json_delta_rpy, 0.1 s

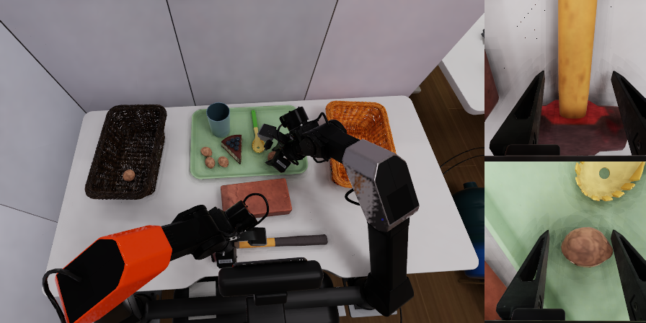R 403 -91 28, 27 46 -85, 86 -51 0, 49. L 142 54 22, 0 -25 -97, -100 1 0, 54. Camera 50 29 766, 42 -3 -91, -7 -100 0

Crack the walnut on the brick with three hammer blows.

{"right": {"position": {"x": -0.1, "y": -0.8, "z": 4.7}, "rotation": {"roll": 0.4, "pitch": -0.4, "yaw": 0.1}, "grip": 0.54}, "left": {"position": {"x": -1.0, "y": 2.3, "z": 9.7}, "rotation": {"roll": 0.5, "pitch": 0.3, "yaw": 2.1}, "grip": 0.59}}
